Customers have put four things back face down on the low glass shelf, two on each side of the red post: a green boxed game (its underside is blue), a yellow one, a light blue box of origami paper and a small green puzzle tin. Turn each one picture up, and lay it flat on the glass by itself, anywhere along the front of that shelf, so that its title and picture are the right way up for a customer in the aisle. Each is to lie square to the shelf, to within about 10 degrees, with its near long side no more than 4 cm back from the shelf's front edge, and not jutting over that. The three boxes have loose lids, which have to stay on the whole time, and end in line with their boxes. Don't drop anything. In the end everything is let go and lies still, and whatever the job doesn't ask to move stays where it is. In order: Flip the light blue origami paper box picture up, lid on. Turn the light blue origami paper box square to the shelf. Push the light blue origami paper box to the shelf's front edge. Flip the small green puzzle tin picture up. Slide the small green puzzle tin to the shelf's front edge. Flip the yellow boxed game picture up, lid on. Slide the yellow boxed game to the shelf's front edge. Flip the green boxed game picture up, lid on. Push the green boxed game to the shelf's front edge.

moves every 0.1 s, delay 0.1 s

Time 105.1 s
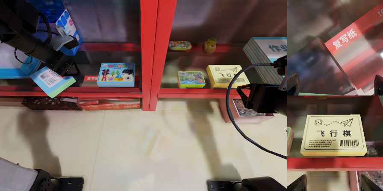C559 R580575301502563578600500498060 L426592334518594528586499449087

L476503490498476501500
L482500491500481501500
L486499494500485501500
L491499496500489501500
L493499497500492501500
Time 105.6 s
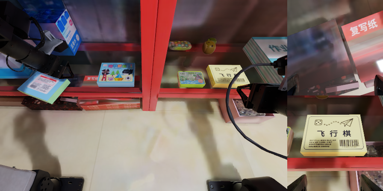C559 R580575301502563578600500498060 L420593331511595530595499468087

L497495502503495500500
L499491508506496499500
L501485511512501495500
L503479511518505491500
L506473509521509487500
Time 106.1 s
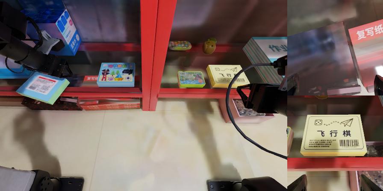C559 R580575301502563578600500498060 L418592334512592538596499472087

L510470508522512485500
L512470504520511482500
L512471499519510480500
L510470491516504478500
L508468484514499477500
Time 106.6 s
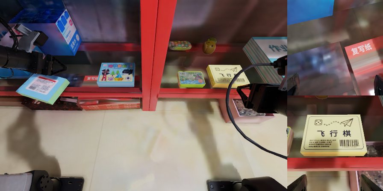C559 R580575301502563578600500498060 L416584333533574559593484468087

L506468479511493477500
L504469476509489477500
L502472474506487478500
L500474473505485479500
L498476473504484480500
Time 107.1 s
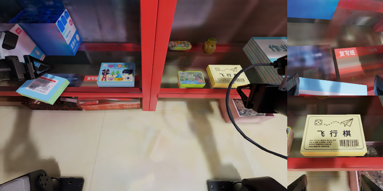C559 R580575301502563578600500498060 L414577323536561570592465483087

L497478472503483480500
L496480473503483480500
L495481473503483480500
L496484474503484480500
L496486475503484480500
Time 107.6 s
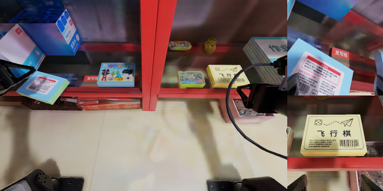C559 R580575301502563578600500498060 L409571309526551582581443510087

L497490476504485479496
L497492476504485479500
L499497478505487478500
L500499481506488478500
L501507486507490477500
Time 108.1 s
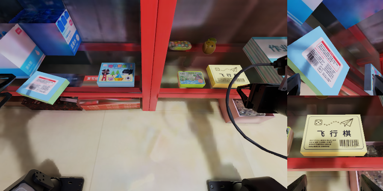C559 R580575301502563578600500498060 L405571299517543589562425525084

L502513490508492476500
L505522496508495474500
L508528501508496473500
L511529509507497471500
L511527513505498470500
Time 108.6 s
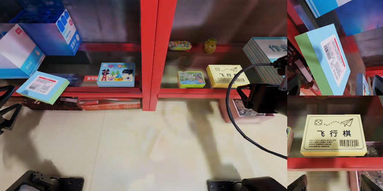C559 R580575301502563578600500498060 L403582297513526596537409520084

L511517511502499475500
L510511513499500478500
L507504517499499484500
L506503518499499487500
L504504516498498490500
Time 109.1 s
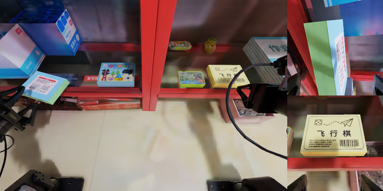C559 R580575301502563578600500498060 L407587303518519596512402517084

L502503513499498492500
L502501512500499494500
L503501511500499495500
L504501511499500495500
L504501511500500496500
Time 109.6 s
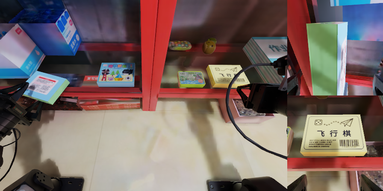C559 R580575301502563578600500498060 L407589307517519597504402518084

L503499509
L503499506
L503498504
L503497503
L503496503
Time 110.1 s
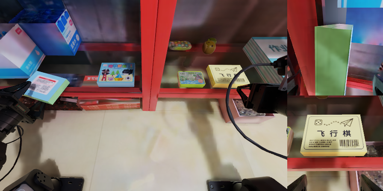C559 R580575301502563578600500498060 L407590308517519597500402520084

L504496503
L504496503
L504496503
L504496503
L504496503501502502500
L502497503
L501497502
L501496502
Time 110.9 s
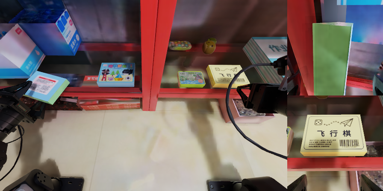C559 R580575301502563578600500498060 L407590309518520596500402520084

L501496502
L501495502
L501496502
L501495502
L501496502
L500495501
L500496501
L500495502
L501496502
L501496502
L500495501
L500495501
L501495502
L501495502501501502460
L500495501501501502460
L500495501502501502460
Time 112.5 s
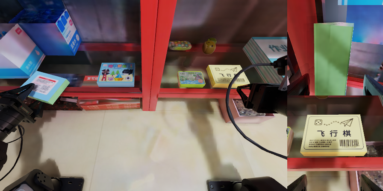C559 R580575301502563578600500498060 L408590309518520596500402520045

L501495502502501502467
L501496502501501502479
L500502501498500499486
L500501501499500499487
L500501501499500499487
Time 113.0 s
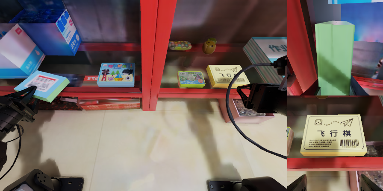C559 R580575301502563578600500498060 L408588309518517597503401516026

L501484500500500499490
L502467500501500499490
L512455499504500502490
L522447498508499506490
L532441496512499511490
L533440495514496513490
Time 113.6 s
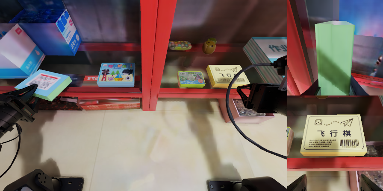C559 R580575301502563578600500498060 L418579307521518596505402517026

L529447495513494512490
L521453495512492511490
L512458496511490509490
L501464498509490507490
L499464498509490507490
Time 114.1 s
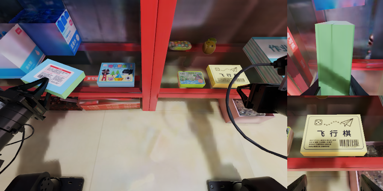C559 R580575301502563578600500498060 L431571305520513597514402510026

L501465497509492506490
L505464496510494506490
L503465495509495505490
L501466496509495504490
L500466496509495504490
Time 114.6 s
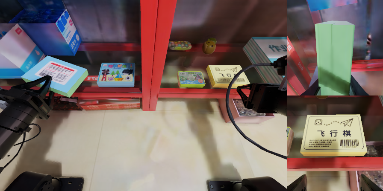C559 R580575301502563578600500498060 L434569304516512598519402509026

L501466496509496503490
L502466496509496503490
L502467496508497503490
L499469497510499522490
L496470498513500542490
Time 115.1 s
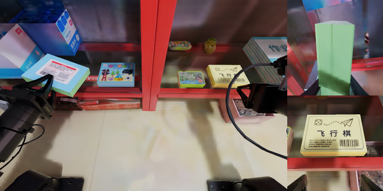C559 R580575301502563578600500498060 L436567304513510599526404506026

L497473498514502559490
L498474498514503567490
L499474498515504571490
L500474498515504573490
L500474497515505574490
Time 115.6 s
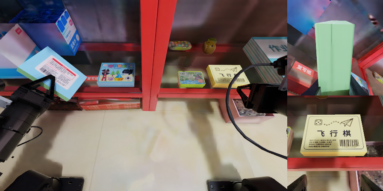C559 R580575301502563578600500498060 L436566304511510599586448496026

L500474497515505574490
L500474498515505574490
L500474498515505574490
L500474498515505574490
L500474498515505574490
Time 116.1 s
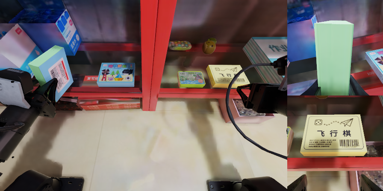C559 R580575301502563578600500498060 L436566304511510599589544486026

L500474498515505574490
L500474498515504574490
L499474498515504574490
L500474498515505574490
L500474498512503553490
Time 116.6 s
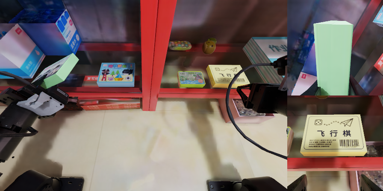C559 R580575301502563578600500498060 L436567304511509599527595488026

L500474498510502532490
L499474498508501515490
L500474498507501507490
L500474498507501503490
L499474498506500501490
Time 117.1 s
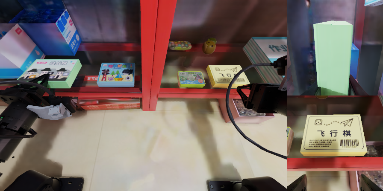C559 R580575301502563578600500498060 L436567304511509599499600491026

L499474498506500500490
L499474498506500499490
L499474498506500499490
L499474498506500499490
L499474498506500499490
L499474498506500499490
L499474498506500499490
L499479498505500499490
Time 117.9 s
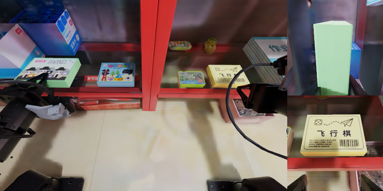C559 R580575301502563578600500498060 L436562303511506599499600494026

L499488499503500500490
L500495499
L500496499
L500496500
L500496500
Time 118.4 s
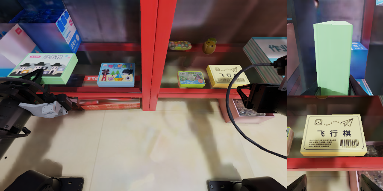C559 R580575301502563578600500498060 L436561303511505599499600495026

L500496500
L500496500
L500496500
L500496500
L500496500
L499497500
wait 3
L501514504499501500490
L500528509498501500490
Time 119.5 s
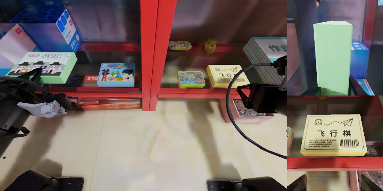C559 R580575301502563578600500498060 L436559303511502599500600498026

L500547513495501501490
L502555512490501502490
L503560510489502502490
L501556508492502501490
L500554506492502501490
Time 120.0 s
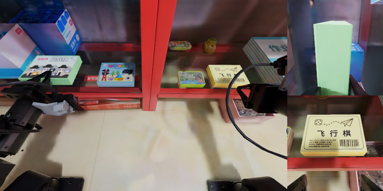C559 R580575301502563578600500498060 L435569308511502599500600498026

L501560503491502501490
L501560500493502501490
L500556498493502501490
L500550498492501501490
L500540497493501501490
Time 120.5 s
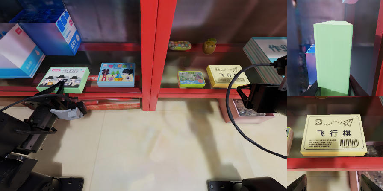C559 R580575301502563578600500498060 L435585310512506599499600494026

L500530497495501500540
L500526496495501500540
L500524496494501500540
L500527496493501501533
L500528496493500501523
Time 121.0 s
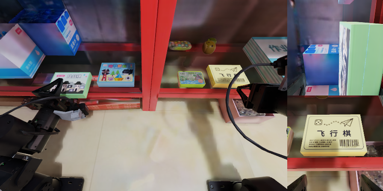C559 R580575301502563578600500498060 L436585310512504599500600496088

L499527495493500501508
L499527495493500501500
L498527495493500501500
L498527495493500501500
L499524483490500501500
L498521472487500502500
L496507466490500501500
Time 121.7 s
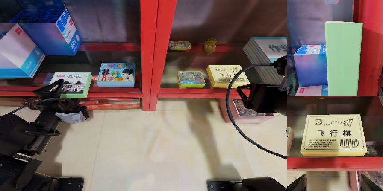C559 R580575301502563578600500498060 L435592304513518598496598482096

L496494468494499499500
L496495469494499499500
L496499469494499498500
L497503481488496499491
L498505493483494500491
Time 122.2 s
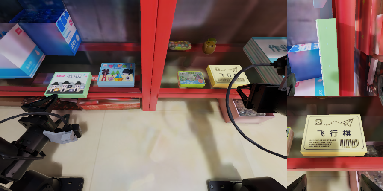C559 R580575301502563578600500498060 L434590292514527595495596473092

L498508500478492501486
L497513501476491501490
L496511500476491500487
L496509500477492499491
L497509499476492499486
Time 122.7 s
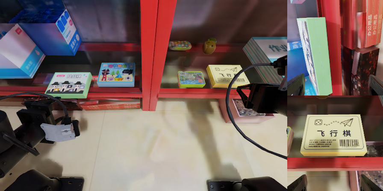C559 R580575301502563578600500498060 L434590292504559581494581442068

L499510498476492499490
L500509498483479481495
L500508498491465465500
L499507496496453453500
L499508495496447447500
